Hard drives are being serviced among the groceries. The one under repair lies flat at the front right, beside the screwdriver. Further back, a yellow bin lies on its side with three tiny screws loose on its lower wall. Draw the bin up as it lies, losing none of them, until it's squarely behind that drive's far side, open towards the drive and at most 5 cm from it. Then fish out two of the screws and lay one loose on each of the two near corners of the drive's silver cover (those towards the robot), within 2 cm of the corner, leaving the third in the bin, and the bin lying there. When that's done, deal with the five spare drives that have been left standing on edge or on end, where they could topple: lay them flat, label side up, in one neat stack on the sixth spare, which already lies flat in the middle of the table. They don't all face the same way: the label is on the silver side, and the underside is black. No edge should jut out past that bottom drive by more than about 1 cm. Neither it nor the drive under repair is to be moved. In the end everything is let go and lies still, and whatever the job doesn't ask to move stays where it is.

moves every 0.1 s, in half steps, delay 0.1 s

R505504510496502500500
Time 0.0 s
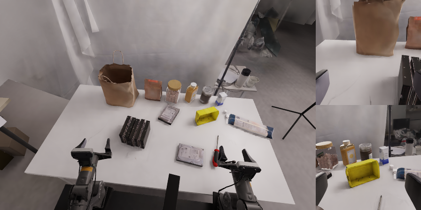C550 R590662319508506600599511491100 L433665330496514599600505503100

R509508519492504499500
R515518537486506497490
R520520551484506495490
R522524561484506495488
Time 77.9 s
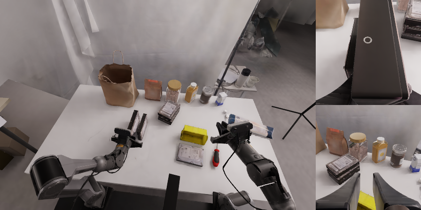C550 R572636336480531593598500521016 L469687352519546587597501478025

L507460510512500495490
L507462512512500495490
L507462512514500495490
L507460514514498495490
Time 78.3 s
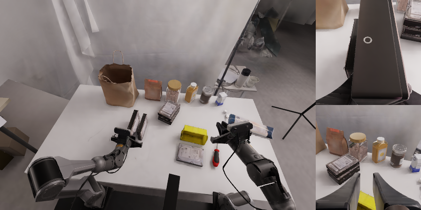C550 R572636336480531593598500521016 L470686352520546587597501477025

L505464512514498495490
L503474510510498497490
L498486506
L500496502
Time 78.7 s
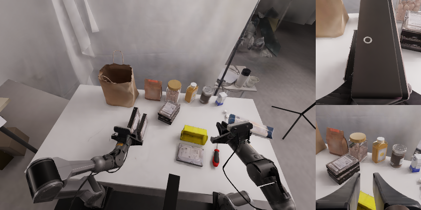C550 R572636336480531593598500521016 L471682353520541589598500478025

hold
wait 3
L515488515495502492490
L530476530493502486490
L560462556480502469490
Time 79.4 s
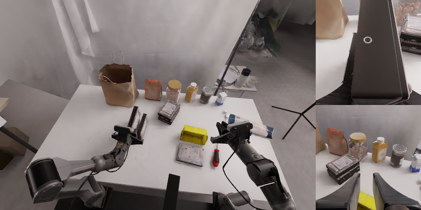C550 R572636336480531593598500521016 L472680355521540589598498478025

L583456572471504458490
L595476574458504447490
L597498567448502441490
L596512559442500438490
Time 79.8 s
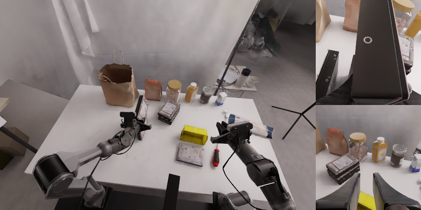C550 R572636336480531593598500521016 L485672367531546583594472480025

L598514555439502436490
L600506553439502436490
L602498553439504434490
L602490551439506434490
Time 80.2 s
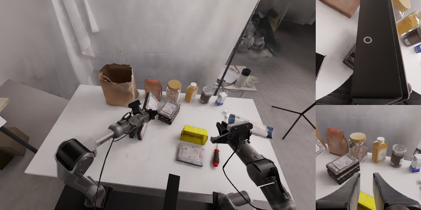C550 R572636336480531593598500521016 L500674379547556569578437498025

L600486547439508436490
L599480545439510436490
L597474543435512436490
L591474540436514442490
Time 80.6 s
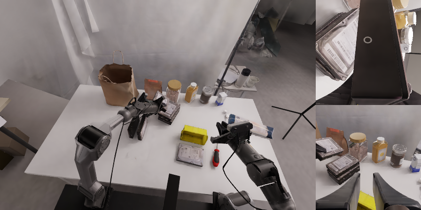C550 R572636336480531593598500521016 L516674391565556552552418523025

L585476534436516448490
L559494516451516461490
L538512499464516474490
L521514487479514485490
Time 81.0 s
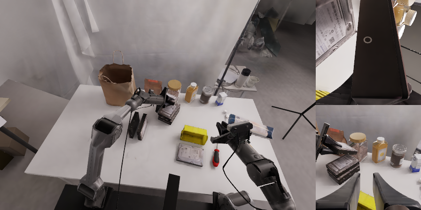C550 R572636336480531593598500521016 L528675400579551535532418547025

L513506483487512489490
L509488481493510490490
L509484479495510490490
L509484479495510492490
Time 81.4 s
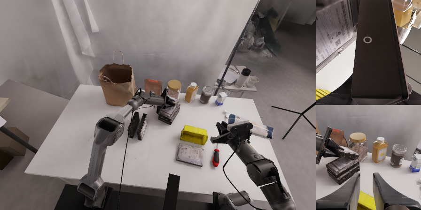C550 R572636336480531593598500521016 L529678401580551532531420551026

L508484477495510492490
L508484477495510492490
L508484477495510492490
L507486481498510494490
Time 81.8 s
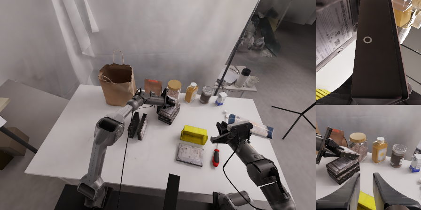C550 R572636336480531593598500521016 L529678400580550532530420551026

L505488484498508496490
L501492490
L500492496
L498492500
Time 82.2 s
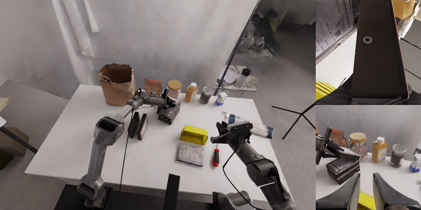C550 R572636336480531593598500521016 L530677398582550528531420552025

L498494502
L500496500
hold
hold
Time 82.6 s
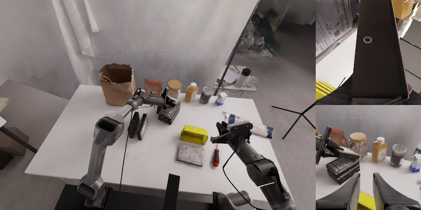C550 R572636336480531593598500521016 L529677398582549528530420551025

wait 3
L504504500500502498490
L506508500500504496490
L504512500
L502520500
L498528500496500500514
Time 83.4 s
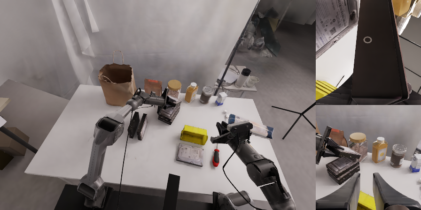C550 R572636336480531593598500521016 L530676398584547527530419550025

L496534498494500502500
L493536492492500505514
L487544487488498505500
L485540483486498505517
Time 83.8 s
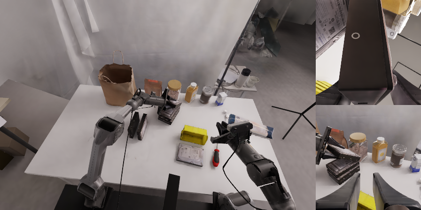C550 R572636336480531593598500521016 L530676397584546527530418549041

L485532481488498505516
L483530481490498505522
L483532479490498503515
L487540483490498503519
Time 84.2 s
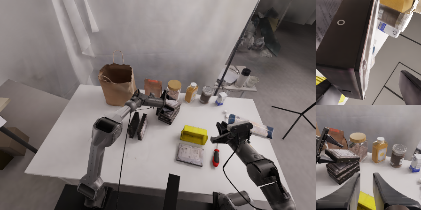C550 R572636336480531593598500521016 L528676395584547526530419550068

L489548489490496503513
L492554495490496505516
L494558496490496505511
L496558500490498505509
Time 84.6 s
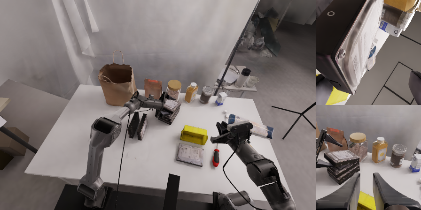C550 R572636336480531593598500521016 L527678393584547527530418550091

L498562502490498505505
L500550504492498503500
L500540504496498502500
L498536504494498502500
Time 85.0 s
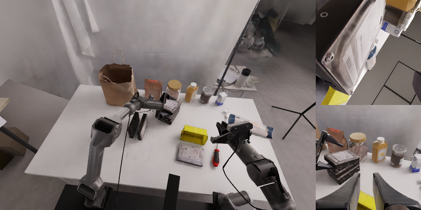C550 R572636336480531593598500521016 L528679393585546527529418548098

L496540502492498505500
L496542502492498505500
L496542502492498505500
L496542502492498505500
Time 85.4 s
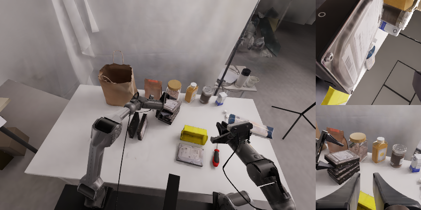C550 R572636336480531593598500521016 L528678393585545527529417547098

L496542502490496505500
L496538502492496505500
L496526500492498505500
L498516500
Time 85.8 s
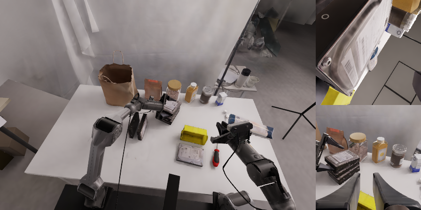C550 R572636336480531593598500521016 L528682393585547526530418549098

L498506500
hold
L500496500
L500496500
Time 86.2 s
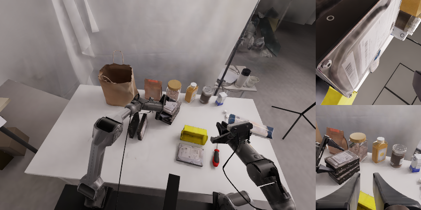C550 R572636336480531593598500521016 L527684393584548526530420552098

L500496500
L500494500
L500494500
L500496502
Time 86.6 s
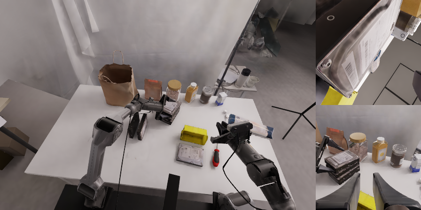C550 R572636336480531593598500521016 L527684393584548526531420552098

L500496500
L500496500
L500496500
L500496500
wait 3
L496500494
L491502487
L484504473
L477508461
L475506452509492509500
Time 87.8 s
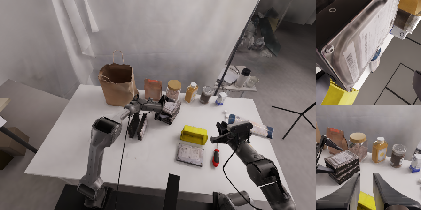C550 R572636336480531593598500521016 L526683391584548527531419550099

L474504446519488519500
L468508438533480538493
L465518430540476551493
L457518429546476559492
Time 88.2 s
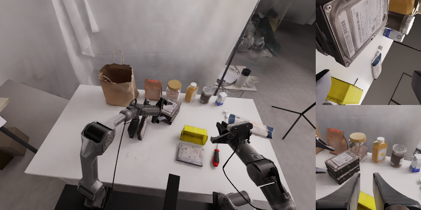C550 R572636336480531593598500521016 L521678383575552542535416541094

L447516434548478563495
L438520440547486567492
L430522447545492569494
L426526451543500575492
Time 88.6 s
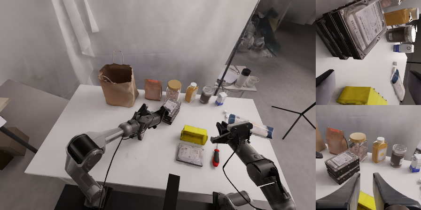C550 R572636336480531593598500521016 L512675372549555567562423518083

L425528453541502577494
L425526457542506579492
L425524459542508579494
L425522457540510581492
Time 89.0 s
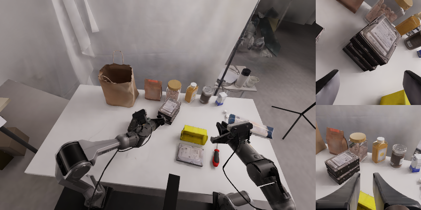C550 R572636336480531593598500521016 L502675366531553579584446503074

L423522455538510584495
L414538442530506580492
L407554428523502575494
L415584430514504551492
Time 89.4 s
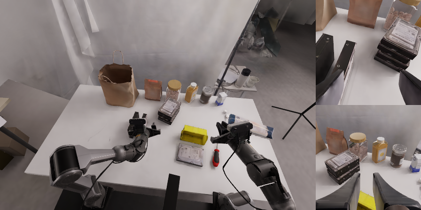C550 R572636336480531593598500521016 L490677358514546588599485492064

L426606439506506530495
L448614468503514510493
L467614490500522504494
L486590499498524502495
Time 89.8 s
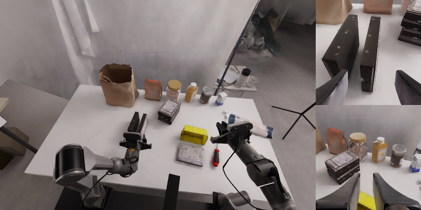C550 R572636336480531593598500521016 L478691350510544589599500489054

L494566500496520502500
L496542496498514504500
L491528493498508506500
L489522493498504506500
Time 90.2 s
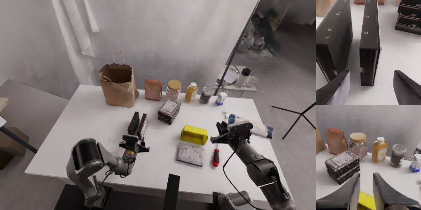C550 R572636336480531593598500521016 L478699351519544588598498480051

L487520493497502508500
L487522491497502508500
L487522491497504508500
L489516493496502506500
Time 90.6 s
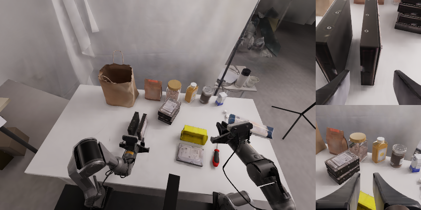C550 R572636336480531593598500521016 L478700350519544588598499480051

L496508496
L498504498
L498504498
hold
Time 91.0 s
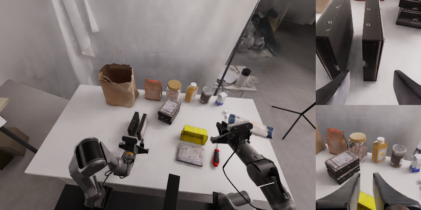C550 R572636336480531593598500521016 L477701350519545587598500479051

hold
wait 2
L505510520
L511518537
L521526565
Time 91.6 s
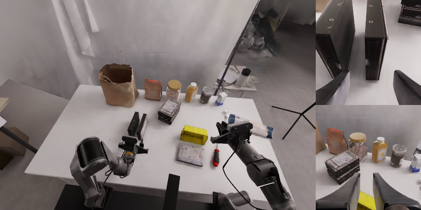C550 R572636336480531593598500521016 L476703351517546587598502479051

L532530582502504496500
L529524568504504496500
L523516548504504496500
L518504527
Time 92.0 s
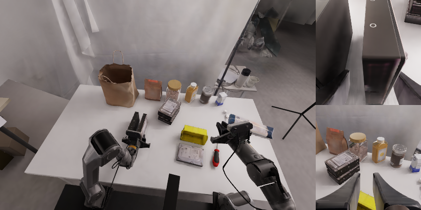C550 R572636336480531593598500521016 L478709361518547586598502479051

L513496515
L511492509
L509490507
L509490507
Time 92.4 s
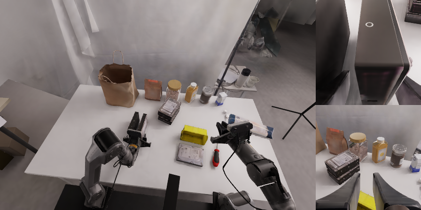C550 R572636336480531593598500521016 L479710363518547586598502478051

L509490507
L507492508
L504494504
L502496502
hold
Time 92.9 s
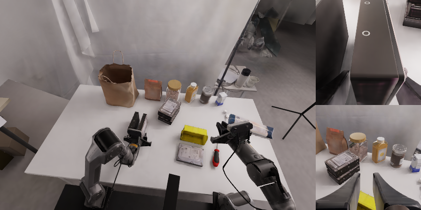C550 R572636336480531593598500521016 L480709364519546587598501478051

hold
L500498500500500500460
L500500500500500500460
L500500500500500500465
L500500500500500500476
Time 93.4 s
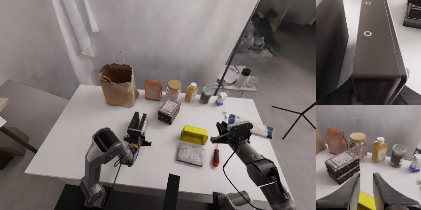C550 R572636336480531593598500521016 L480709364519545587598501478025

L500500500500500500476
L500500500500500500476
L504478502
L506458502502500500490
L508450501
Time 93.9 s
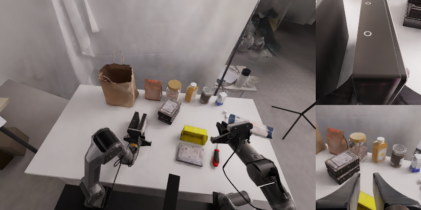C550 R572636336480531593598500521016 L480709364519548586598501478026

L510442503506500498490
L513448509510500497490
L513454513514500495490
L511458515516500495490
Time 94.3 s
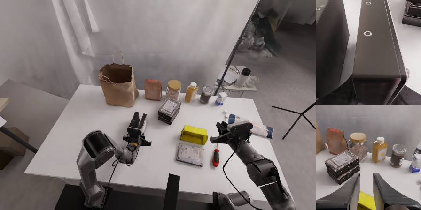C550 R572636336480531593598500521016 L480707362518551584598502478026

L511460515514500493490
L511460515514500493490
L511460515514500493490
L509466513514500495490
